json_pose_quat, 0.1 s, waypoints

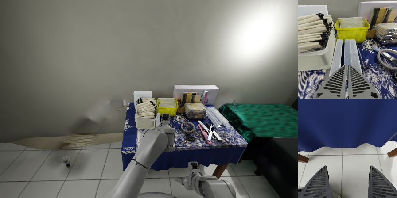R 416 -217 -218, 49 2 -87, 0 -100 -3, 119. L 606 -80 46, 76 -10 -64, -13 -99 0, 4. Base. Camera 41 26 633, 85 -1 -53, -2 -100 0
{"right": {"position": [0.416, -0.217, -0.218], "rotation": [0.014, -0.968, 0.004, -0.251], "gripper": 0.119}, "left": {"position": [0.606, -0.080, 0.046], "rotation": [0.028, 0.903, -0.061, 0.425], "gripper": 0.004}, "base": [0.000, 0.000, 0.000]}

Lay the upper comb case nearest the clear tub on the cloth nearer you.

{"left": {"position": [0.603, -0.081, 0.049], "rotation": [0.027, 0.905, -0.058, 0.421], "gripper": 0.006}, "base": [0.000, -0.001, 0.000]}
